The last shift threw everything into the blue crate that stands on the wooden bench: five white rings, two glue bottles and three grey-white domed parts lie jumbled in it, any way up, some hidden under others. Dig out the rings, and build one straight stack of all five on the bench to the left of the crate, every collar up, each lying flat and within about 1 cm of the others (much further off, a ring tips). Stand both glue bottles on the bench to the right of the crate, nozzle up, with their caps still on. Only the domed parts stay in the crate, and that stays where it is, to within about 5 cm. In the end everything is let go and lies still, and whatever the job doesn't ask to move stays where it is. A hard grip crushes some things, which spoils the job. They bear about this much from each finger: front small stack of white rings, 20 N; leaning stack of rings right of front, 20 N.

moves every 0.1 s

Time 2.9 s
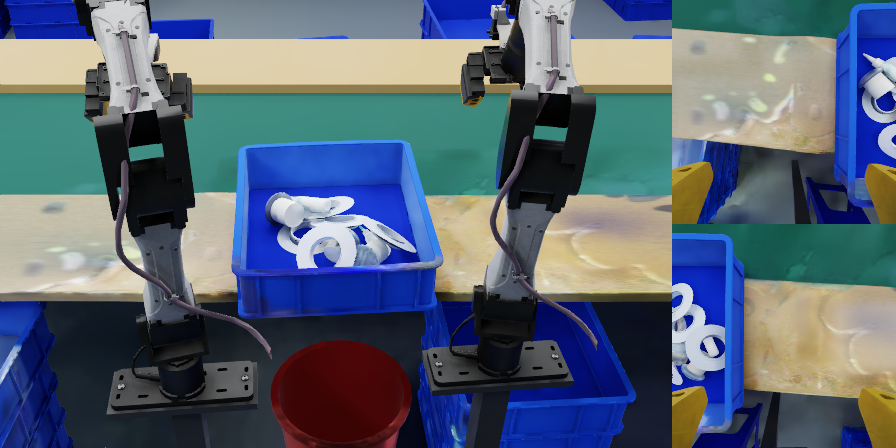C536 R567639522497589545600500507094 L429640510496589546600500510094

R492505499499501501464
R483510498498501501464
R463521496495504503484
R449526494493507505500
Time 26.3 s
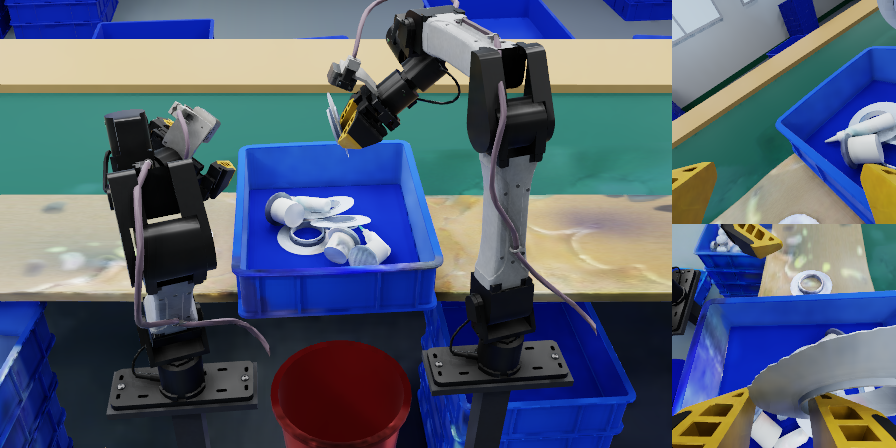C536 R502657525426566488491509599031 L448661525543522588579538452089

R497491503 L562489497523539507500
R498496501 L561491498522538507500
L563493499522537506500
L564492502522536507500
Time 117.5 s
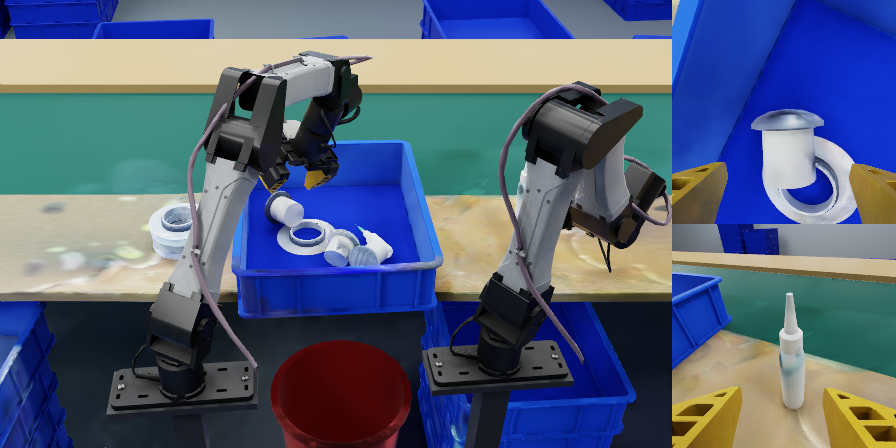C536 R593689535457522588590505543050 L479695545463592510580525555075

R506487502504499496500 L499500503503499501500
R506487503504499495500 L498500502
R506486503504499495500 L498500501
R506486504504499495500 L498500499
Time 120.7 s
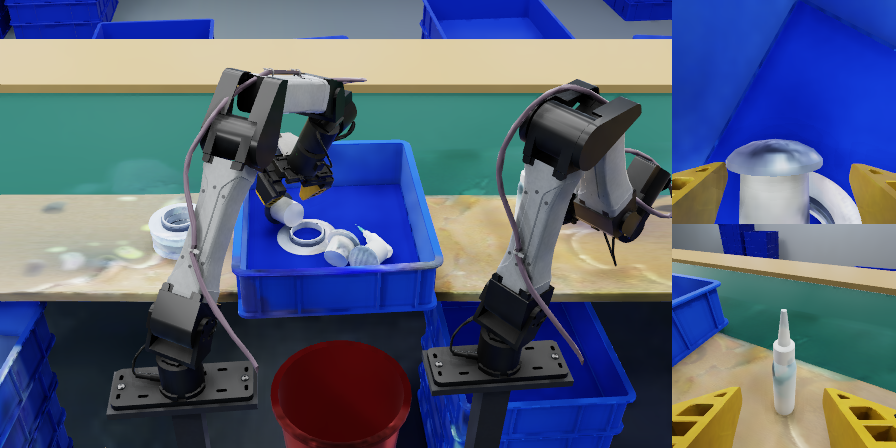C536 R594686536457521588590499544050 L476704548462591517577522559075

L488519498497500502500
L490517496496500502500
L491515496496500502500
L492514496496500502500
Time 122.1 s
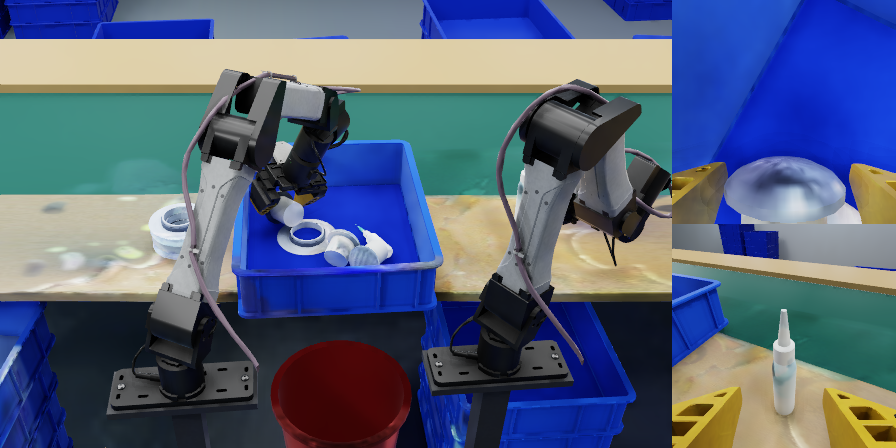C536 R594686536458521588590499544050 L473708548461591514577524559075

L499503499
hold
L500500500500500500495
L500499500500500500495
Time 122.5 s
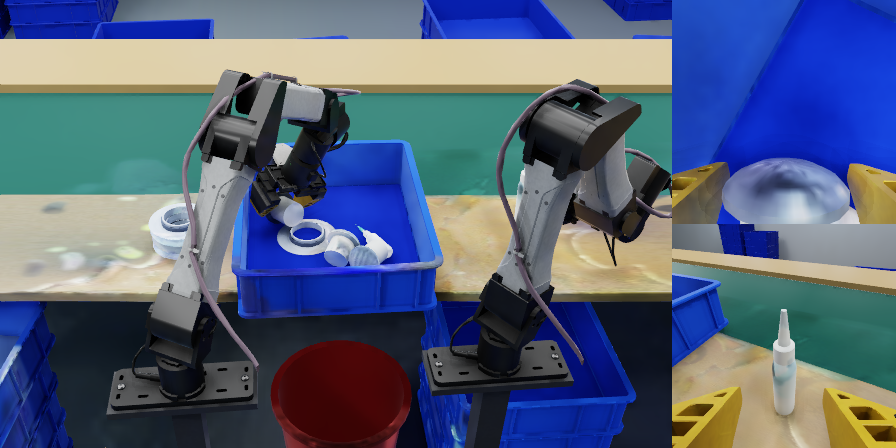C536 R594686536458521588590499544050 L473709548460591514577525559072

L500499501500500500493
L500499501500500500493
L500500500500500500493
L500499500500500500493
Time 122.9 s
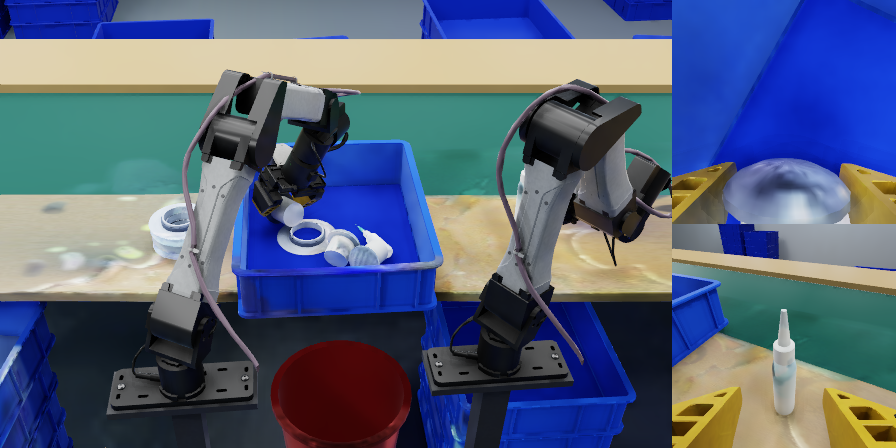C536 R594686536458521588590499544050 L473709548460591514577525559062

L501499500500500500493
L501499500500500500493
L501499501500500500495
L501499501500500500506
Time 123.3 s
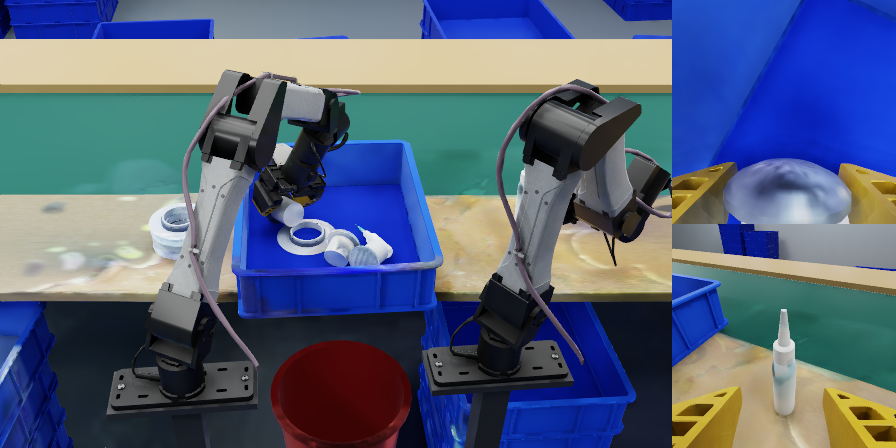C536 R594686536458521588590499544050 L473709548460591514577525559061

hold
L501499502
L501500502
L501499502
hold
L501496501
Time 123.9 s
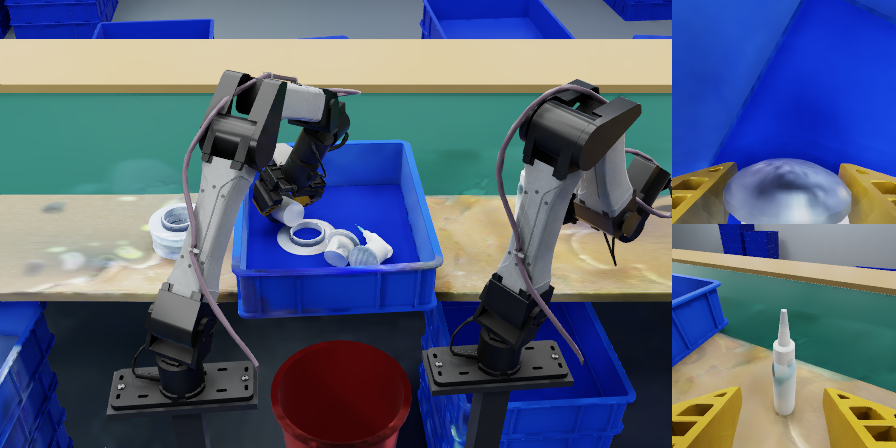C536 R594686536458521588590499544050 L473709548460591514577525559061

L501493501
L501483499
L501473499
L502462485502495498500
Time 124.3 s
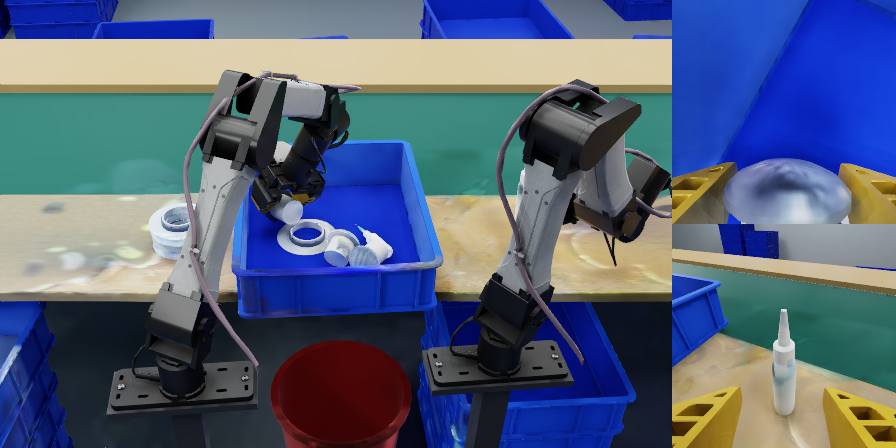C536 R594686536458521588590499544050 L472707546458590510576529558061

L504454472504492498500
L505450453506485497500
L508450439508480496500
L509473430507476496500
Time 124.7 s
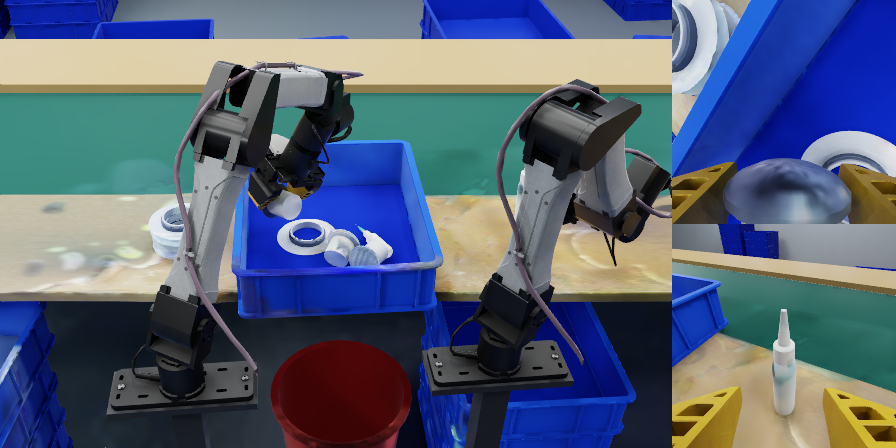C536 R594686536458521588590499544050 L473695532456590506568529567061

L508496428506473496500
L506519431504474496500
L506531438504475496500
L505529457504481496500
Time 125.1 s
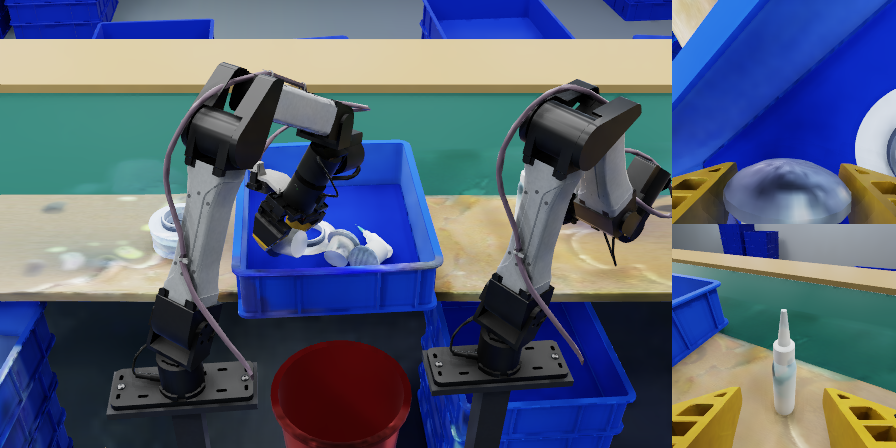C536 R594686536458521588590499544050 L474703511455589497552529580061

L503523472504486496500
L503512486504491496500
L502506490503494497500
L502501491501497498500
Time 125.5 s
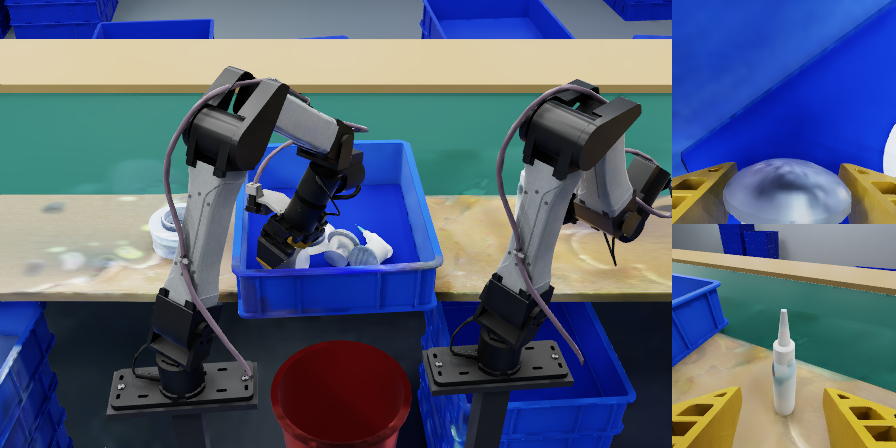C536 R594686536458521588590499544050 L475709509457590496546525585061

L501499491
L501498491500498499518
L501498491500498499518
L501498491500499498510
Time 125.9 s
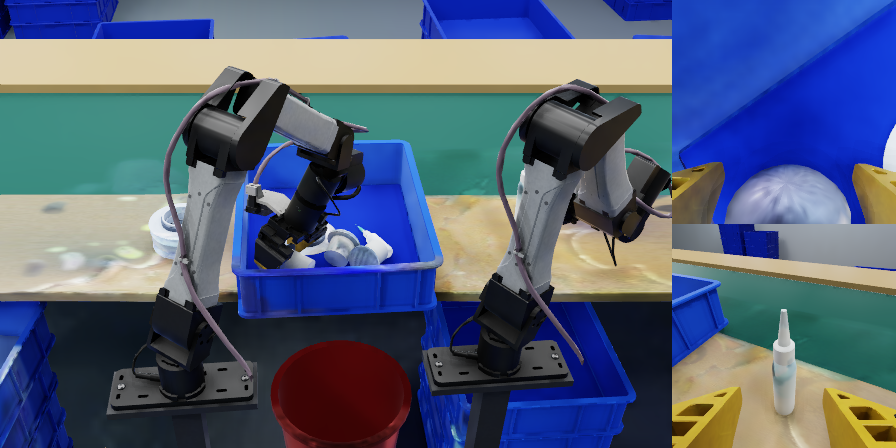C536 R594686536458521588590499544050 L475709508457590496545525586079

L501498491
L503494493
L505490497
L509480499
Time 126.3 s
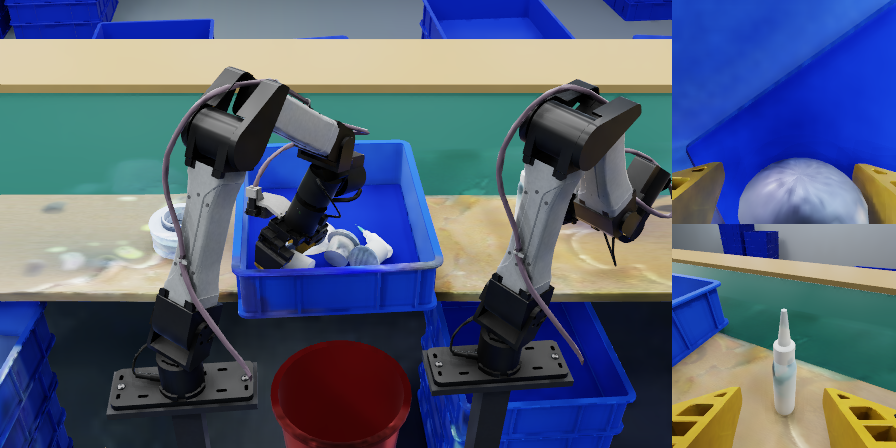C536 R594686536457521588590499544050 L475708506457590495545527585079

L513471501
L523459510503500493511
L529453517505501488511
L527458529505501482505
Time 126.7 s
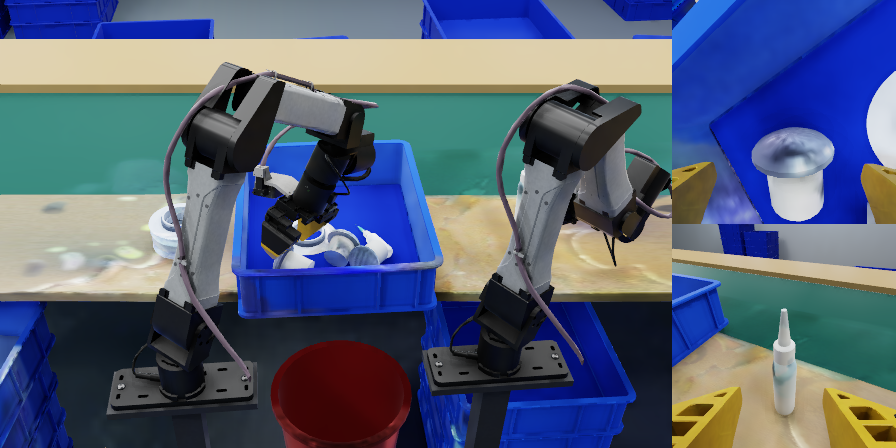C536 R594686536457521588590499544050 L481697508461592495546524586089

L525467538504503479500
L519482551502506474500
L513494562500507472500
L510509556498508476500
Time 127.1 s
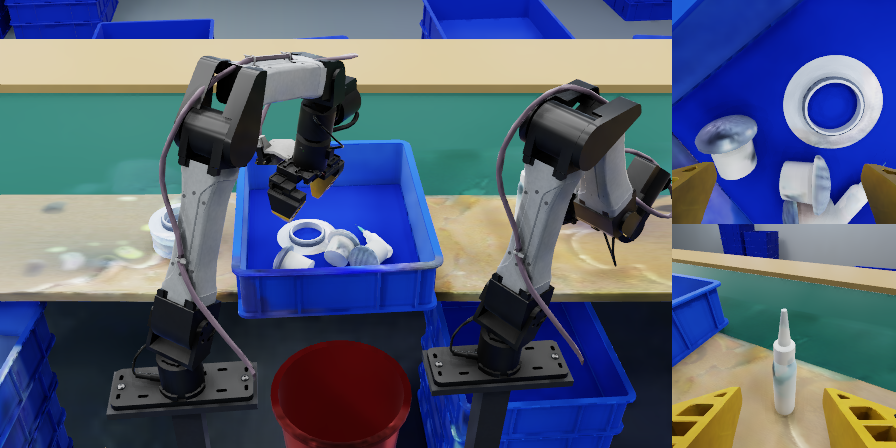C536 R594686536457521588590499544050 L486690522483599502550507587089

L511520545497510481500
L510521524496509487500
L509515514498507491500
L506507509499504494500
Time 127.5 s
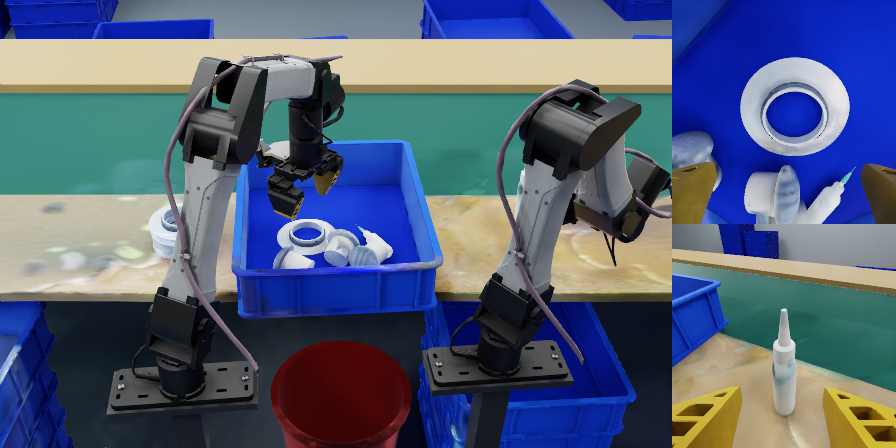C536 R594686536457521588590499544050 L488696532499600500556500583089

L503505507500503496500
L500505506
L499505506
L498505505
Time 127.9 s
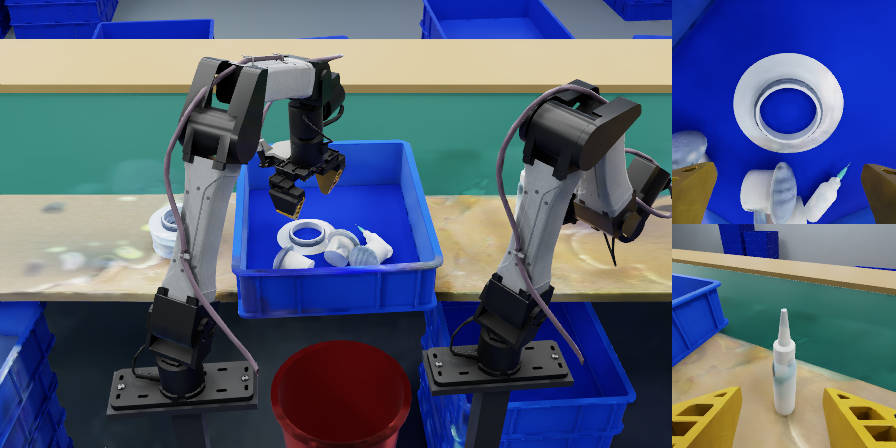C536 R594686536457521588590499544050 L489696533501600501557499582089

L498505505
L498505504
L500503503
L501501502
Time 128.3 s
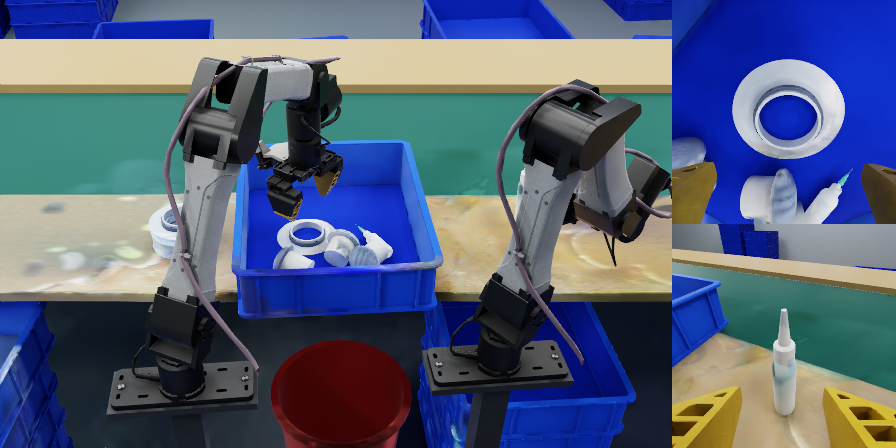C536 R594686536458521588590499544050 L488697534501600500557499582089

hold
L501498502
L500498502
L500498502
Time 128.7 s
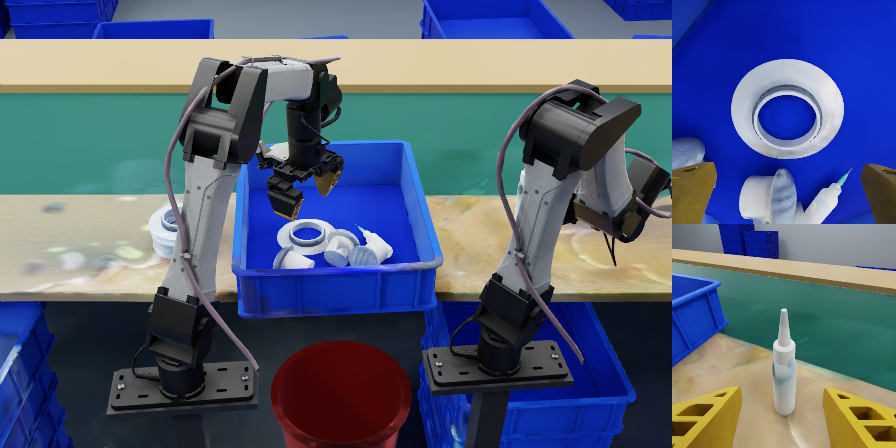C536 R594686536458521588590499544050 L488697534501600500557499582089

L500499501
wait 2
L500504500500500501500
L500509500
L500517500500499502500
L499525497
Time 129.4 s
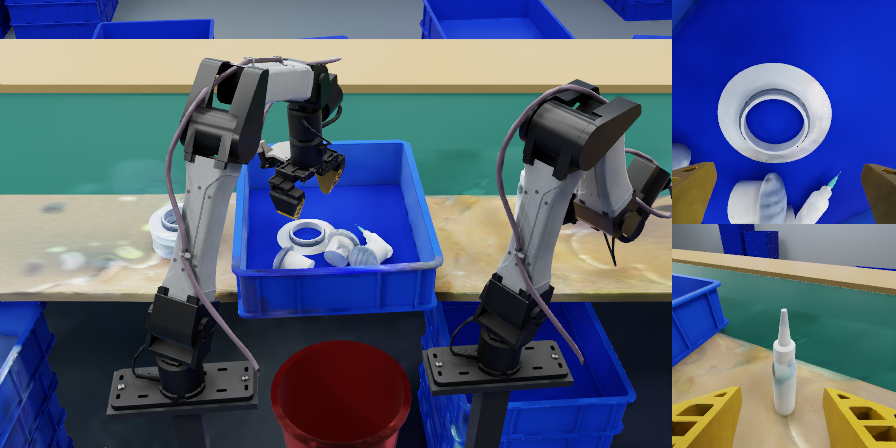C536 R594686536458521588590499544050 L489698537503600504557495582089

L496532492497499503500
L494535488496499504500
L494532488496499504500
L495528488496499504500
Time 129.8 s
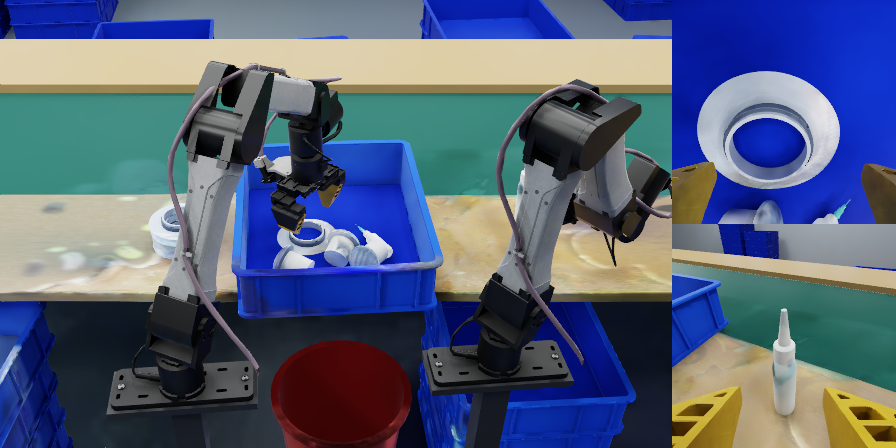C536 R594686536458521588590499544050 L489707537503600504557495582089

L495523489496499504495
L495520489496499503495
L495516489497499503495
L495514489497499503495
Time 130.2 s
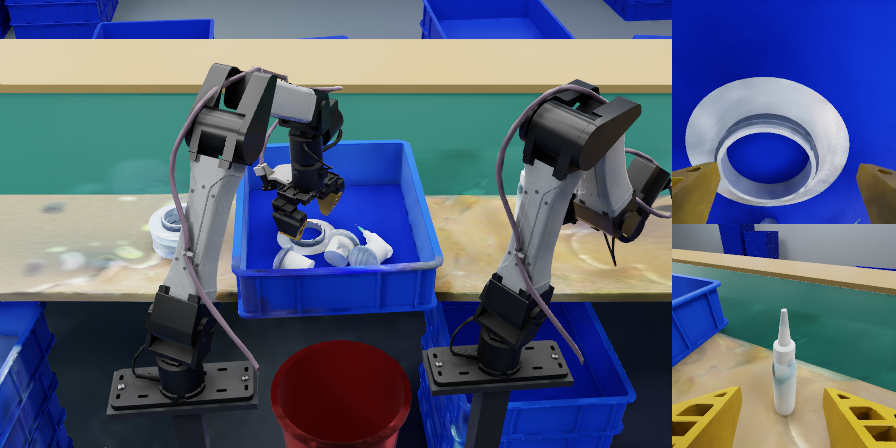C536 R594686536458521588590499544050 L489710537502600503557496582084

L495512489497499503495
L496511490497499503500
L496511490497499503495
L496511490498499503495
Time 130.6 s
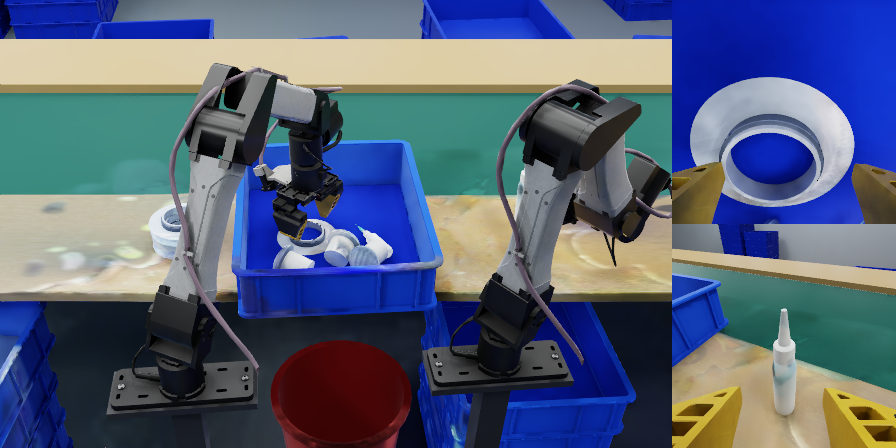C536 R594686536458521588590499544050 L489710536501600502558497582077

L497511491498499503495
L497511491498499502495
L497511492498499502495
L498511493498499502495
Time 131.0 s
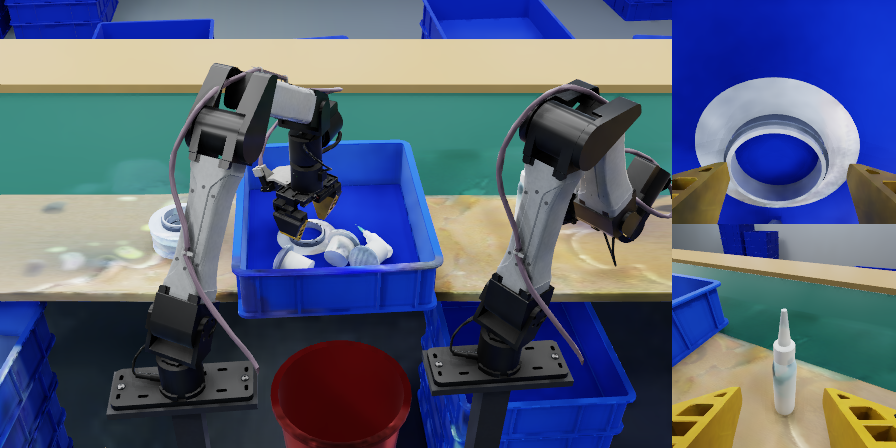C536 R594686536458521588590499544050 L488710536501600502557498582071

L498510493498500502495
L499510493499500502495
L499510494499500501495
L499510494
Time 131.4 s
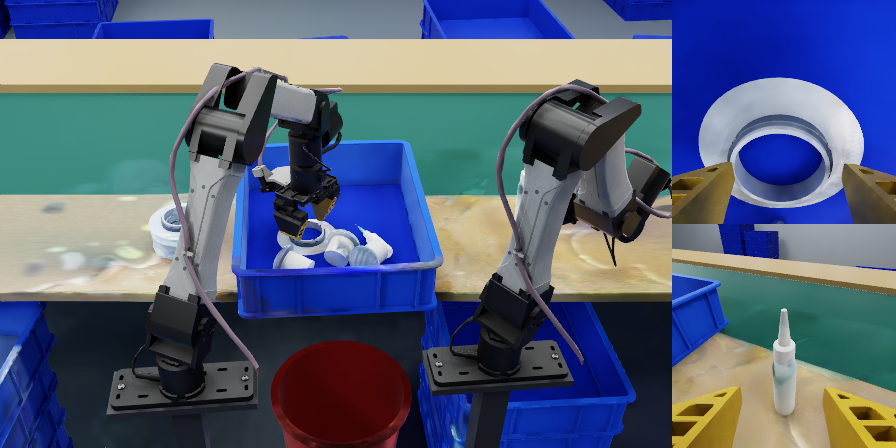C536 R594686536458521588590499544050 L488710535500600501557499582065

L499510495
L500510495
L500510495
L500510495
L500510495
L500510495
L500510495
L500510495
L500510495
L500510495
L500510495
L500510495
L500510495
L500510495
L500510495
L500510495
L500510495
L500510495
L500510495
L500510495
L500510495
L500510495
L500510495
L500510495
L500510495499500501495
L500510495499499501495
L500510495499500501495
